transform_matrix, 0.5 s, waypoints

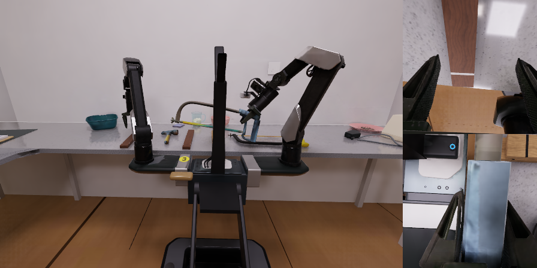R 91 -131 174, -2 68 -74, 100 2 -1, 25. L 267 483 94, -7 0 -100, 9 -100 0, 71. Camera -787 40 389, 95 3 -31, 4 -100 0
right matrix: -0.005 1.000 -0.023 0.091 0.736 0.019 0.677 -0.131 0.677 -0.014 -0.736 0.174; gripper: 0.025
left matrix: 0.994 0.087 -0.072 0.267 0.087 -0.996 -0.003 0.483 -0.072 -0.003 -0.997 0.094; gripper: 0.071

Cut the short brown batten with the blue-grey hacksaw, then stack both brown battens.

right matrix: -0.005 1.000 -0.023 0.091 0.736 0.019 0.677 -0.131 0.677 -0.014 -0.736 0.173; gripper: 0.000
left matrix: 0.993 0.092 -0.075 0.269 0.092 -0.996 -0.006 0.506 -0.075 -0.001 -0.997 0.096; gripper: 0.070
